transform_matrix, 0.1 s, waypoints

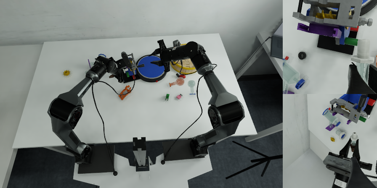R 369 -80 303, 39 67 -63, -71 -21 -67, 27. L 398 91 165, 42 -20 -89, -87 -38 -32, 16. Camera -144 -4 924, 46 -1 -89, -6 -100 -1
right matrix: 0.578 -0.715 0.394 0.369 -0.714 -0.209 0.668 -0.080 -0.395 -0.667 -0.631 0.303; gripper: 0.027
left matrix: 0.274 -0.868 0.415 0.398 -0.904 -0.379 -0.197 0.091 0.328 -0.321 -0.888 0.165; gripper: 0.016

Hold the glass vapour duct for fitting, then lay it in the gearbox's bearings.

right matrix: 0.518 -0.747 0.417 0.363 -0.741 -0.148 0.655 -0.082 -0.428 -0.648 -0.630 0.312; gripper: 0.029
left matrix: 0.149 -0.852 0.501 0.398 -0.930 -0.293 -0.223 0.057 0.337 -0.433 -0.836 0.201; gripper: 0.000
